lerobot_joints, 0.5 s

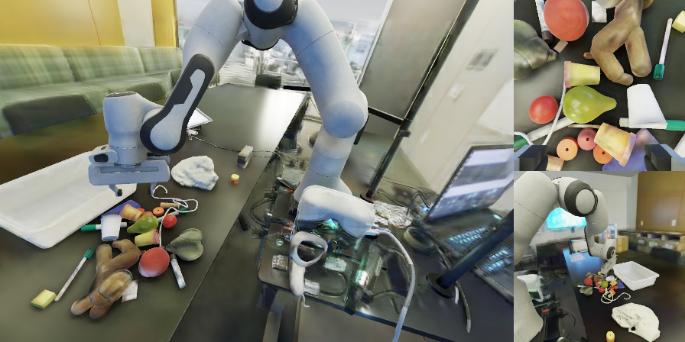R joints -9 43 31 -115 -28 150 -41, 539 253 145, -4 12 -99, 81 59 3, 70. Camera 99 640 587, 16 -83 -54, -95 -28 14
{"j1.pos": -8.5, "j2.pos": 43.1, "j3.pos": 31.2, "j4.pos": -114.5, "j5.pos": -27.6, "j6.pos": 149.7, "j7.pos": -41.2, "grip.pos": 89}

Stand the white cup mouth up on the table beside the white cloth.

{"j1.pos": -4.8, "j2.pos": 54.2, "j3.pos": 32.7, "j4.pos": -99.2, "j5.pos": -29.7, "j6.pos": 142.4, "j7.pos": -54.3, "grip.pos": 89}
